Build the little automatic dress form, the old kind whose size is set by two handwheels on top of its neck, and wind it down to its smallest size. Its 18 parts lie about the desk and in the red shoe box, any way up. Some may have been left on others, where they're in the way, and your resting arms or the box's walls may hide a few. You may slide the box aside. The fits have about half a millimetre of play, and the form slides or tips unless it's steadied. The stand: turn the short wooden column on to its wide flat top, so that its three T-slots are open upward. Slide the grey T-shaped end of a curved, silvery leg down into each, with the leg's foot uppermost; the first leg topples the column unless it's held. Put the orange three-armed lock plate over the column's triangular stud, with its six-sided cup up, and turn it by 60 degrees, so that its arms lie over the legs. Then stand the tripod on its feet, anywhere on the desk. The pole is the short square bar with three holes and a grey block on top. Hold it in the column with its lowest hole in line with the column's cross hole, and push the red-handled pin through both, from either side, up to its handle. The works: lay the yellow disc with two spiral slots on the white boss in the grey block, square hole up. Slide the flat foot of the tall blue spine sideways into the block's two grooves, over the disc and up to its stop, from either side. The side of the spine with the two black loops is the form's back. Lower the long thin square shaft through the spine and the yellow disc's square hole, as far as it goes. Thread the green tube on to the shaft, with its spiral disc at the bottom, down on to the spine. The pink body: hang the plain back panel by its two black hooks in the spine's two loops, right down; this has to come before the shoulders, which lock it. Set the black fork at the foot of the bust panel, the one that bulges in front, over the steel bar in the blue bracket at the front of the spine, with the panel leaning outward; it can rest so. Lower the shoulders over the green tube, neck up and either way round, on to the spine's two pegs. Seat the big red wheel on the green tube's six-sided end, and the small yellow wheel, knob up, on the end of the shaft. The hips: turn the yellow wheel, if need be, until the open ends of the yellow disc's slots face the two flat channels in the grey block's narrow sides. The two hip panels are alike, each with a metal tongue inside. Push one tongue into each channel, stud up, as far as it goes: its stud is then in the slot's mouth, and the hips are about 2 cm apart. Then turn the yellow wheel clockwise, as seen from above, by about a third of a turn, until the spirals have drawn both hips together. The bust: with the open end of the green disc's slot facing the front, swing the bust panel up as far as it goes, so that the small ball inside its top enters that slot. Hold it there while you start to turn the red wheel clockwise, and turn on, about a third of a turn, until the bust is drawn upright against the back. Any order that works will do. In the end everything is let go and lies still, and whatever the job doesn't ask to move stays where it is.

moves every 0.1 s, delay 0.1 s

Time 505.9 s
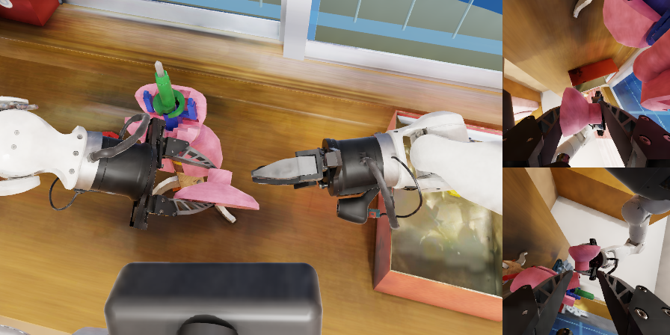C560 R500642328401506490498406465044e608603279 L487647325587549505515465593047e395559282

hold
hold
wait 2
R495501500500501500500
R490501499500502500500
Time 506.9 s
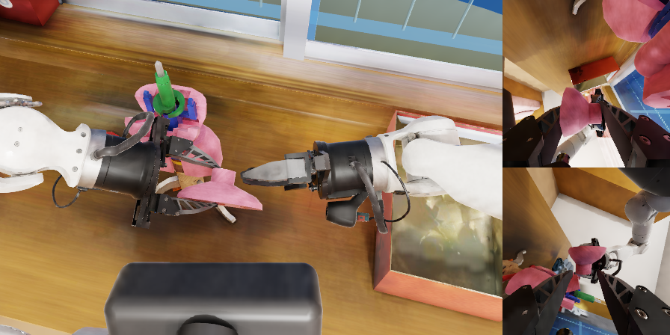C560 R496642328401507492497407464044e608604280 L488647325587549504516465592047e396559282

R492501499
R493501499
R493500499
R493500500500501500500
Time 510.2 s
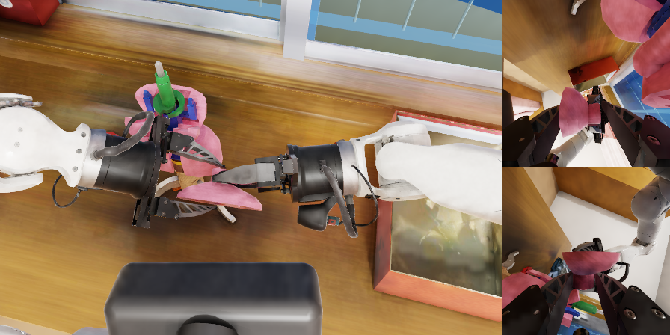C560 R487643328400507493496407464033e605604285 L488647325587549504516464592056e396559281

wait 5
L493497500
L487493499
L478487501
L472483500
L467491500498495502526
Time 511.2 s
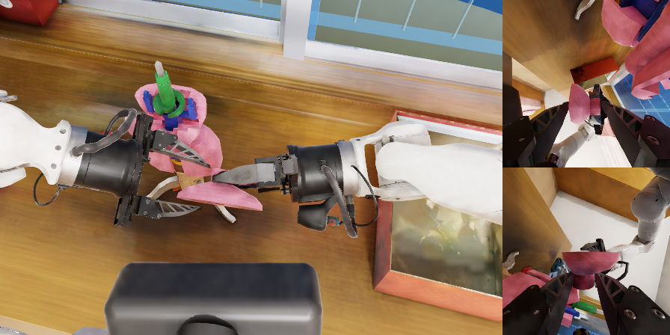C560 R487643327400507493496407464033e605604285 L481643324587549503517465592056e394558276

L465501499495492505526
L479503498497495503515
L483511500496493504500
L478521499492488506500
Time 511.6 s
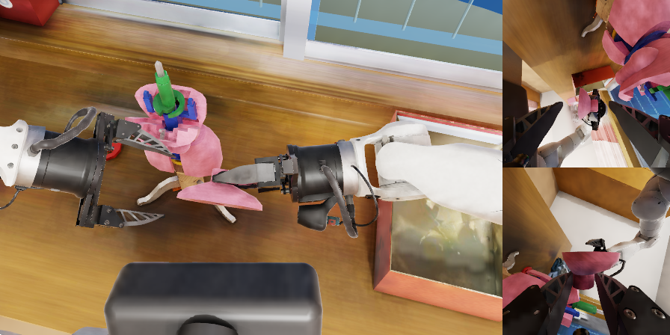C560 R487643327400507493496407464033e605604285 L469644324584554508510471595082e392556268

L485514499494492505500
L485514501494492504500
L478521505493488506500
L483516504495491505500
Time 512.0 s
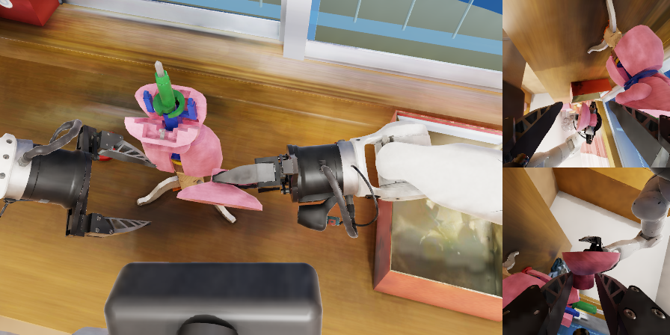C560 R487643327400507493496407464033e605604285 L462651325578561514498481598082e393554267

L485515505495492504500
L479521509493488505500
L482517508495491504500
L483516510496491504500e505499511
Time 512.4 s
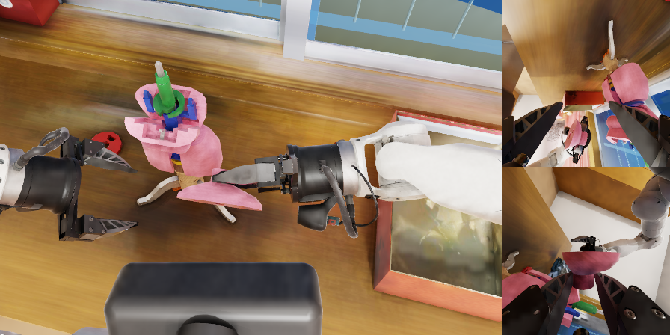C560 R487643327400507493496407464033e605604285 L454658328572567519485489598082e395554269

L479521515494488505500e505501515
L482519512495490505500
L483517515496490504500
L480520518496488504500
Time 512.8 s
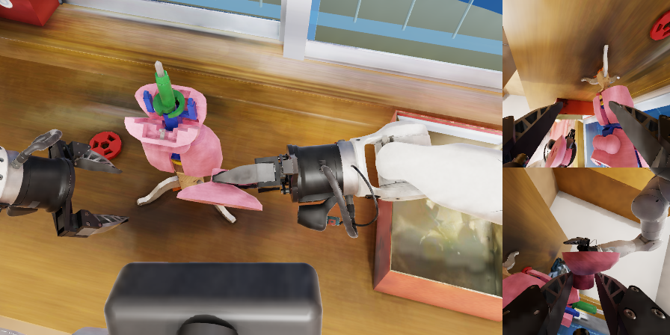C560 R487643327400507493496407464033e605604285 L447666333564573524471494595082e396555274

L482518517496490504500
L484517518496490503500
L482519522497489503500
L481520521497489503500
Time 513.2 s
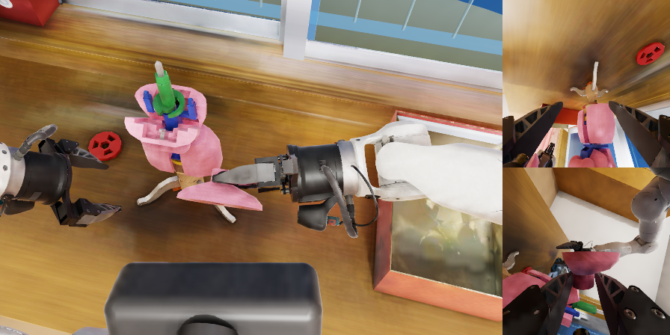C560 R487643327400507493496407464033e605604285 L440673340556578529456498590082e395558279

L482519522497489503500
L482519525497489503500
L481520526497489503500
L481520527498489503500
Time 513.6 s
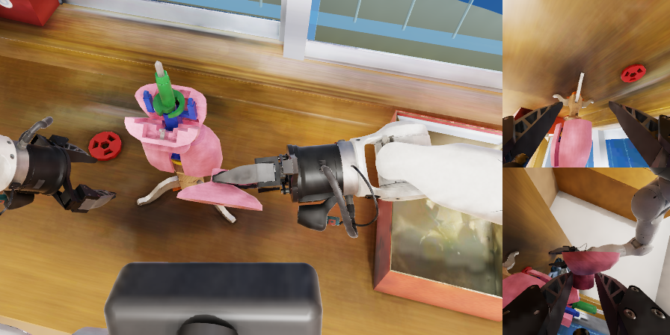C560 R487643327400507493496407464033e605604285 L433682350548581533442501582082e395564286

L482519527498489503500
L483518527498489503500e506514519
L489511517499493502500e505507512
L490511517500494502500
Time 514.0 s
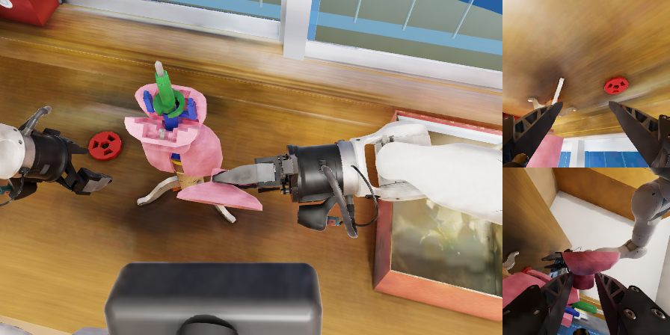C560 R487643327400507493496407464033e605604285 L426689360540584537430501572082e396570293

L487515524499492502500
L485516526499491502500
L490509518500494502500
L492508514500496502500
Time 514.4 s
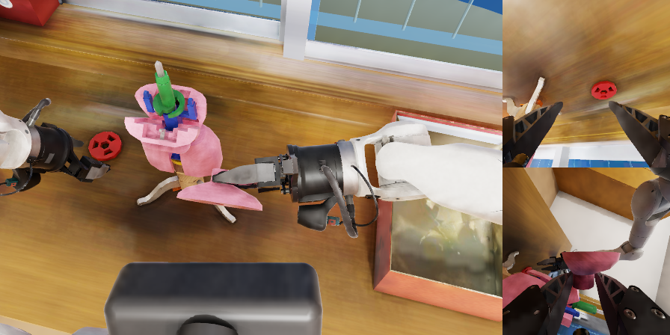C560 R487643327400507493496407464033e605604285 L422694368534585540423501564082e397575298

L492508515499496501500
L492508514499495501500
L494506512500496501500
L495505510
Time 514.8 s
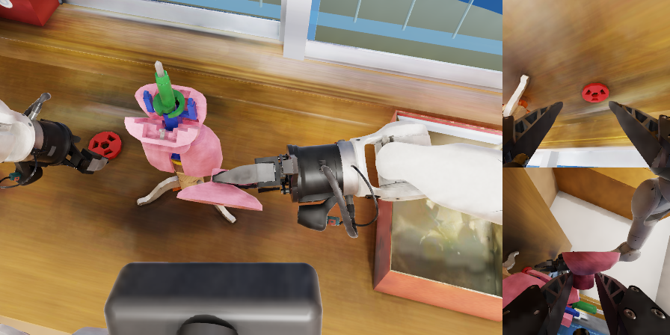C560 R487643327400507493496407464033e605604285 L419698373530586541419501558082e398578301

L495504508500498501500
L497503507
L497503507500498501500
L497503506
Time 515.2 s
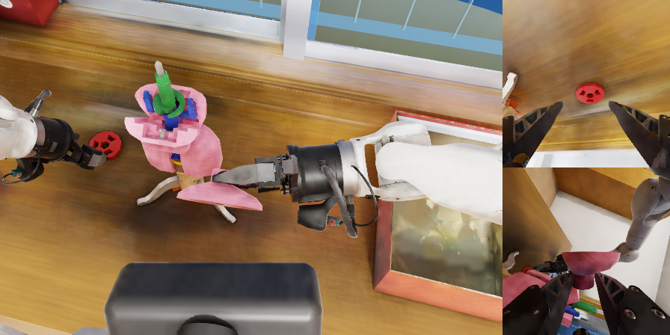C560 R487643327400507493496407464033e605604285 L418699377528586542417500556082e399581303

L497503506500498501500
L498502504
L499500502
hold
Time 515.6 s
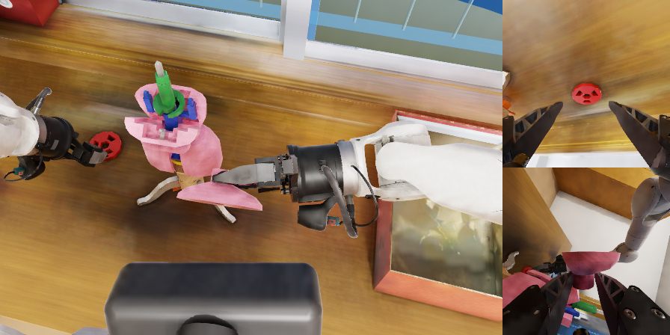C560 R487643327400507493496407464033e605604285 L417700378527587542416500554082e399582304

hold
R498491503504500500490
R496482506507499500490
R492467512513498500490
R489458515518497499490
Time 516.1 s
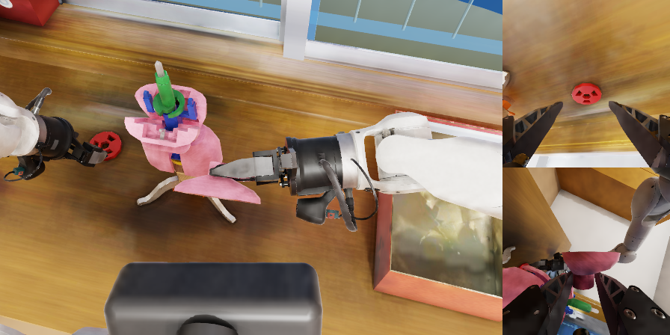C560 R486638329401507493496409458033e605603286 L417700378527587542416500554082e399582304

R488455516520497499490
R488458516519498499490
R488462516519498499490
R488464517519497499490
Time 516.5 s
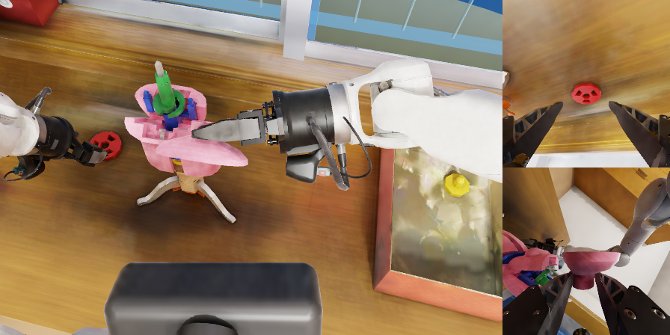C560 R481622335401511492497424436033e602597289 L417700378527587542416499554082e399582304

R488468517519497499490
R489471516519497499490
R489474516519497499490
R488476516519498499490
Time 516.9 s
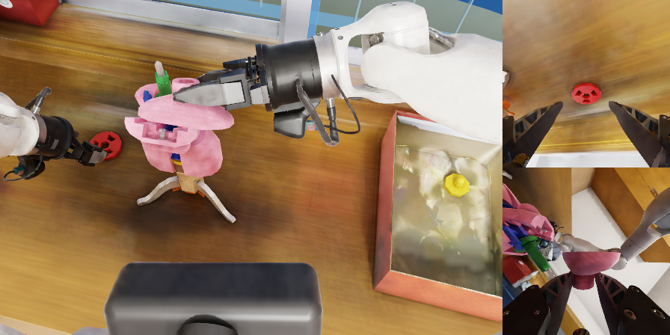C560 R477610342402516491498444417033e598591294 L417700378527587542416499554082e399582304

R488480516518498499490
R488483516518497499490
R490488513515497500490
R492492510512498500490
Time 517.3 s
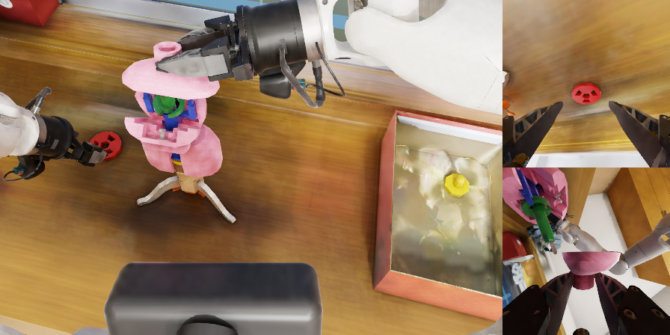C560 R472603348402520492501467406033e592587299 L417700378527587542416499554082e399582304

R494495508509499499490e491490505
R495495507508499500490e492490504
R497497505505499500490
R497500504505499499490
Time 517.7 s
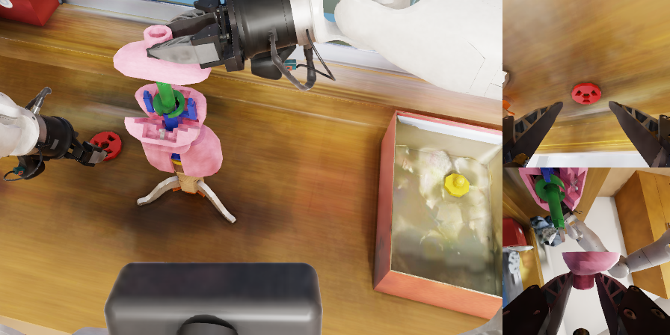C560 R470601351403521493502479402033e589584301 L417700378527587542416499554082e399582304

R496500505507499499490
R496499505506499500490
R496499505506499500490
R496500504505499499490
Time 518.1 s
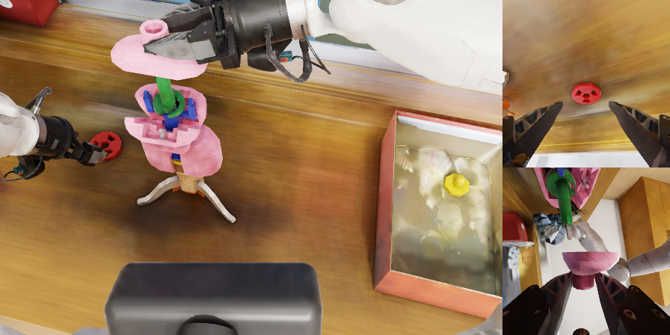C560 R468601353403523494503487401033e587584302 L417700378527587542416499554082e399582304

R496500503504499499490
R497499503504499500490
R498500503504499500490
R498502502503499500490
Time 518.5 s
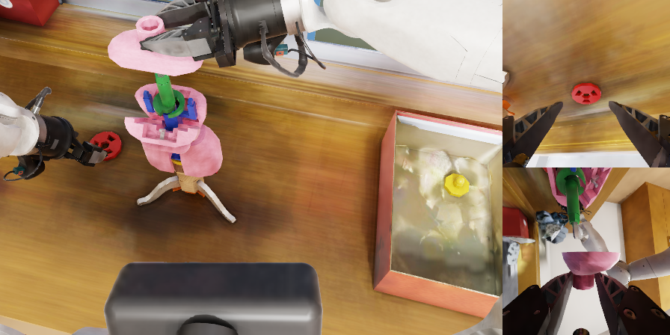C560 R467601355403524494504493400033e586583304 L417700378527587542416499554082e399582304

R498503502503499500490
R498504502
R498504502502500500490
R498505502503500499490
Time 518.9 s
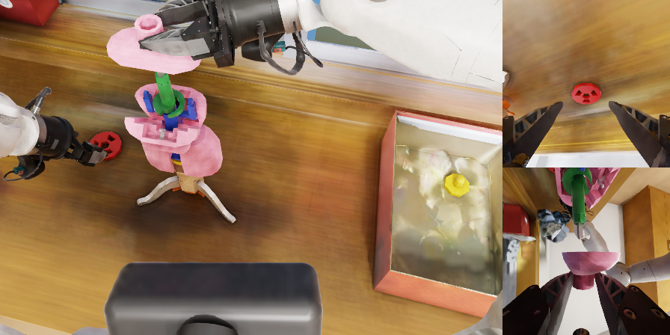C560 R466602356403524495505497400033e585583304 L417700378527587542416499554082e399582304

R498505502
R498504502502499500490
R498504502503499500490
R499503501
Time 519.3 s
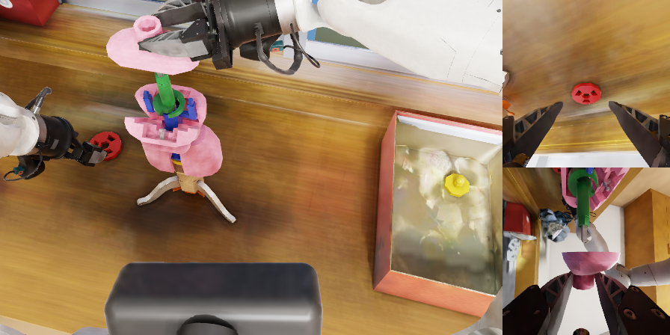C560 R466603357403525495505500400033e584584305 L417700378527587542416499554082e399582304

hold
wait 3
R500503500
R500504500
R500503500
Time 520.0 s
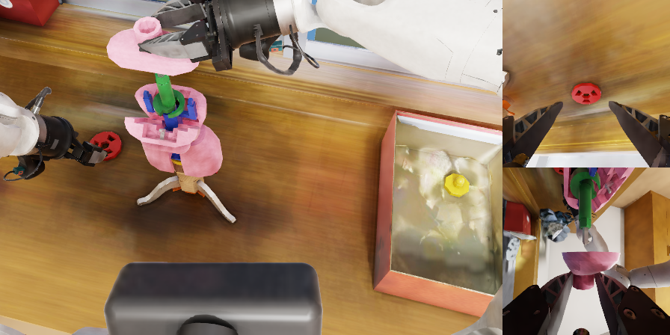C560 R466604357403525495506501400033e584584305 L417700378527587542416499554082e399582304

R500503499500501499490
R500504499
R501504500
R501504501501501500490
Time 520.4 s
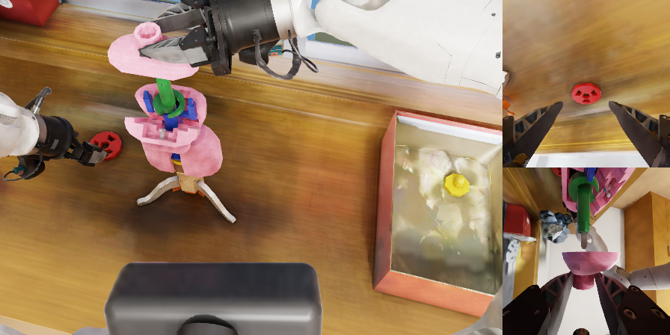C560 R465606356403526495505501400033e584584305 L417700378527587542416499554082e399582304

R501504501
R501504500
R501504501501501499490
R501504501
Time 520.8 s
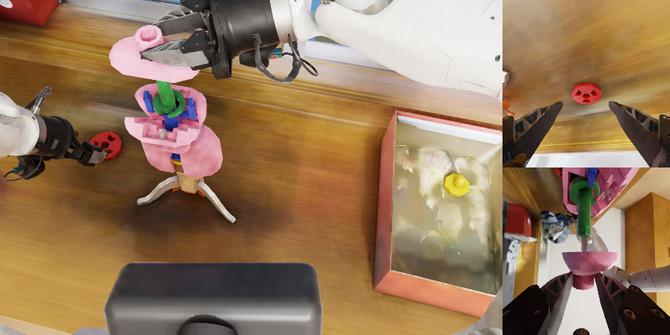C560 R466607357404526496505502400033e584584305 L417700378527587542416499554082e399582304

R501503500
R501503500
R501503501
R501504501
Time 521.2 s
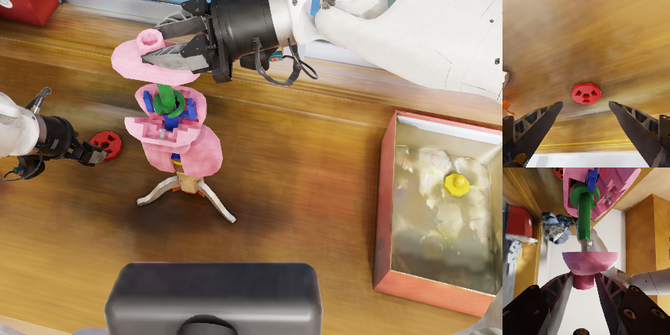C560 R466609356404527497504503400033e585585305 L417700378527587542416499554082e399582304

R500504501
R500505501
R500504501
R500504500
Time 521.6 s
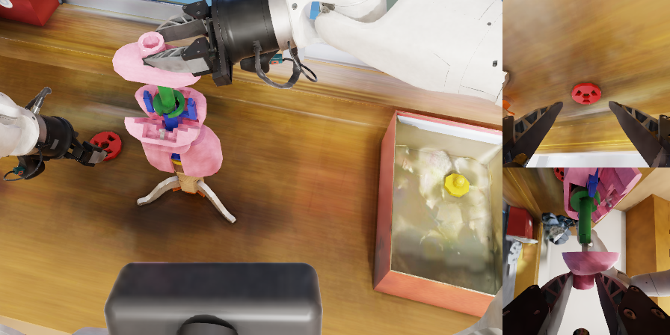C560 R466610357404527497504503400033e585585305 L417700378527587542416499554082e399582304

R500504500
R500505500
R500505501
R500504500
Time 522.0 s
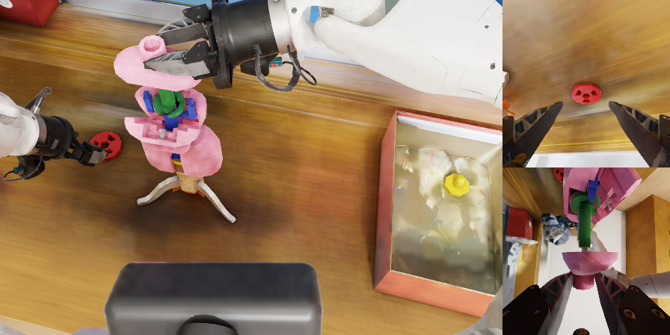C560 R466612357404527497504503400033e585586305 L417700378527587542416499554082e399582304

R500504500
R500504500
R500505501
R500504501
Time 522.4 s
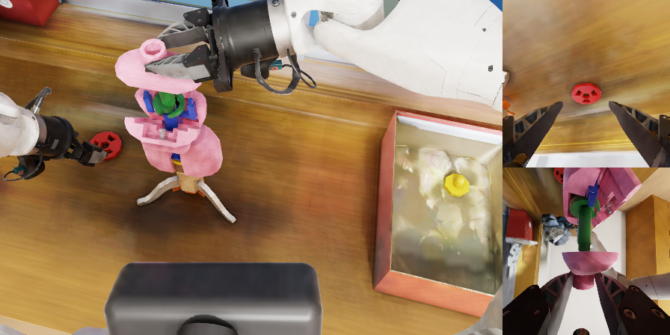C560 R466613357404527497504503400033e585586305 L417700378527587542416499554082e399582304

R500504501
R500504501
R500505500
R500505500
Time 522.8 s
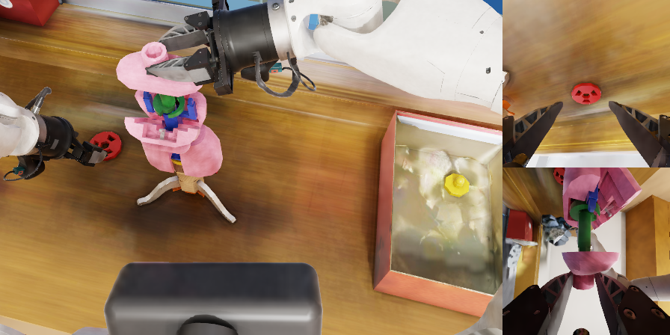C560 R466615357404527497504503400033e584587306 L417700378527587542416499554082e399582304

R500504500
R500504501
R500504501
R500505501
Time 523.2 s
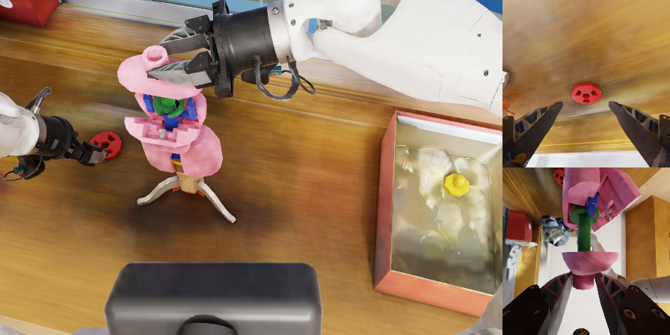C560 R466616357404527497504503400033e584587306 L417700378527587542416499554082e399582304

R500505501
R500504501
R500504501
R500504501
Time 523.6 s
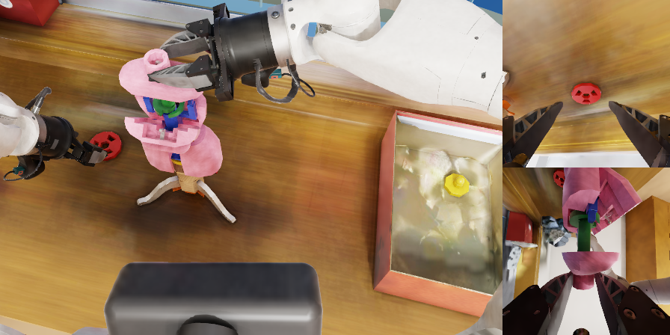C560 R466618357404527497504503400033e584588306 L417700378527587542416499554082e399582304

R500505500
R500505500
R500504500
R500504501
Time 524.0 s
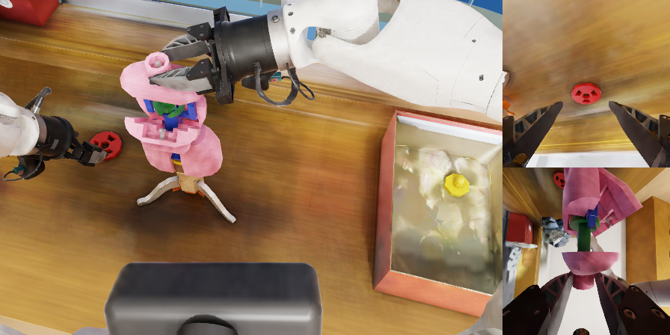C560 R466619357404527497504503400033e584589306 L417700378527587542416499554082e399582304

R500504501
R500504501
R499504501
R499504500
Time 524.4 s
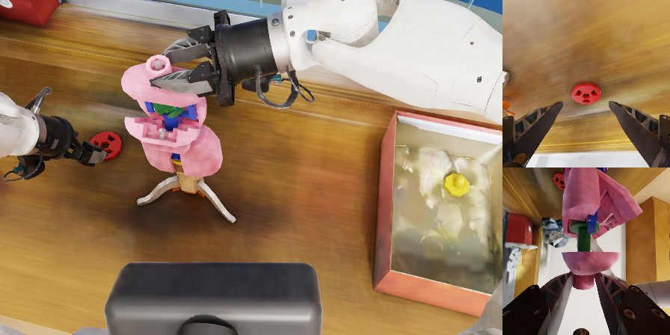C560 R466621357404527497504503400033e584589306 L417700378527587542416499554082e399582304

R500505500
R500505500
R500505501
R500504501
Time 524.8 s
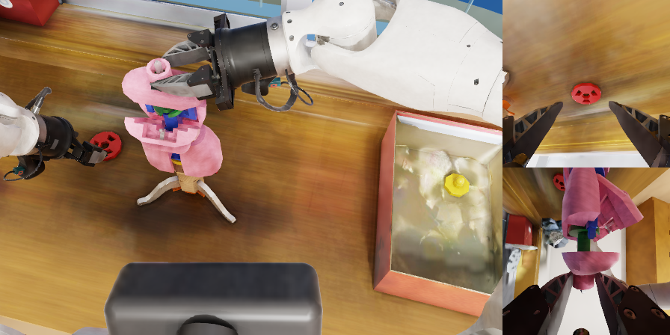C560 R466622357404527497504503400033e584590307 L417700378527587542416499554082e399582304

R500504501e499496500
R500504500
R500503501
R500502501
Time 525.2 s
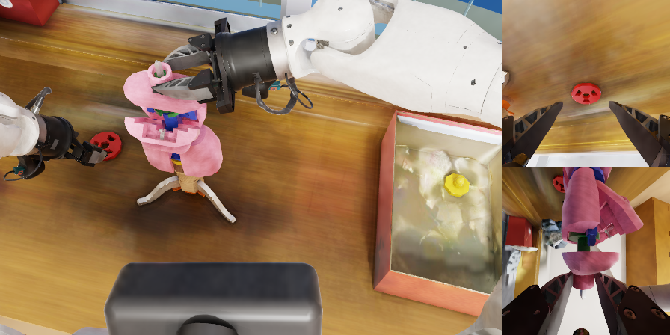C560 R466624357404527497504503400033e584589307 L417700378527587542416499554082e399582304

R500503501
R500504500
R500503500
hold
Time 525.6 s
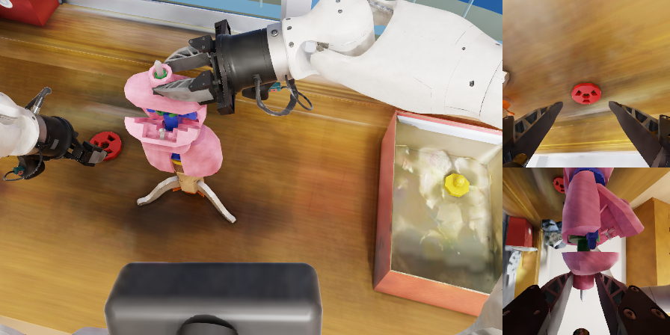C560 R466625357404527497504503400033e584590307 L417700378527587542416499554082e399582304

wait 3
R500501500
R500502500500501499490
R500503500
R501503500
R501504501
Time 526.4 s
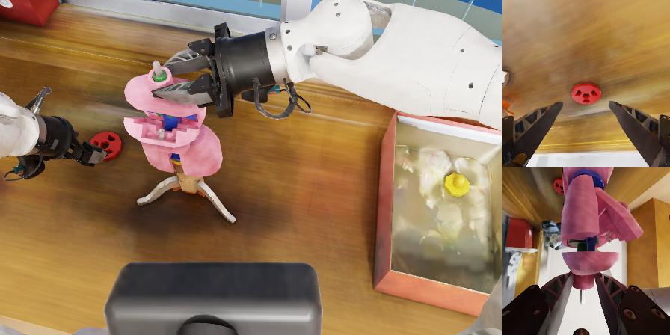C560 R466626357404527498503503400033e584590307 L417700378527587542416499554082e399582304

R501504501
R501503501
R501503501
R501503501
